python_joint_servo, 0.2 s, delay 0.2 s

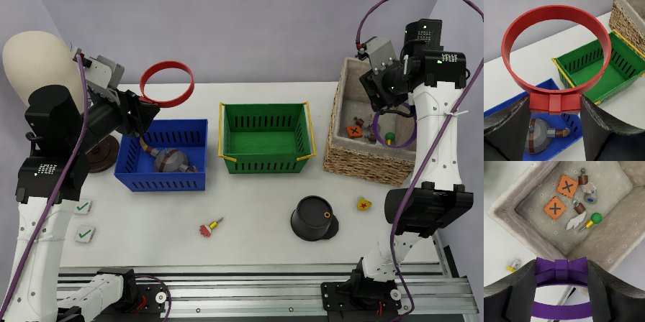R joints -7 104 129 -80 -8 -39, 403 -349 317, 59 8 -81, 49 -82 28, 46. L joints -5 60 81 -29 27 2, 311 199 419, 84 -53 -14, -53 -85 2, 46. Camera -162 3 941, 53 0 -85, -1 -100 0
right.servo_j([-0.121, 1.815, 2.254, -1.395, -0.145, -0.689])
right.gripper.move(0.046)
left.servo_j([-0.089, 1.054, 1.415, -0.510, 0.478, 0.040])
left.gripper.move(0.046)

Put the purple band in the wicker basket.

right.servo_j([-0.176, 1.965, 2.356, -1.207, -0.152, -0.592])
right.gripper.move(0.000)
left.servo_j([-0.235, 1.018, 1.245, -0.400, 0.524, 0.056])
left.gripper.move(0.000)
